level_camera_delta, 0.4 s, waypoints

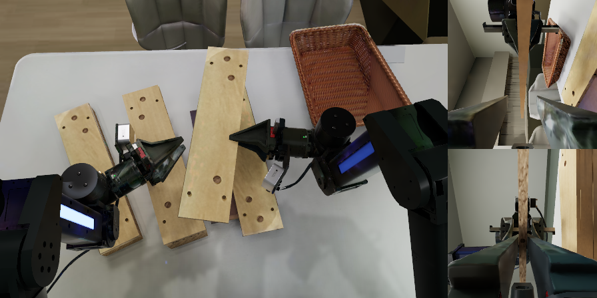R 22 588 276, -100 1 9, 1 100 0, 8. L -88 588 257, 83 0 56, 0 100 -1, 35. Camera 800, 0 92 39, 100 0 0

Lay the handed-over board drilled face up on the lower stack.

R501500494499497500492 L520503515499498500499
